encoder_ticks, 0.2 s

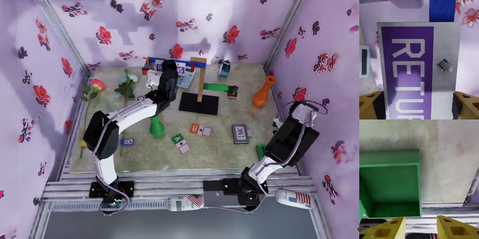R joints -41 93 64 -72 10 -42, 153 -484 80, -26 -1 -96, 1 -100 0, 28. L joints -43 107 83 13 -42 -96, 480 25 284, 99 1 -15, 15 -4 99, 60. Camera -188 -22 942, 51 1 -86, -2 -100 -2
1579,3109,2781,1225,2164,1574,28,1559,3267,2996,2193,1572,959,60

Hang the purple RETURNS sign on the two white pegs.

1579,3109,2781,1225,2164,1574,27,1560,3273,3002,2192,1571,959,50
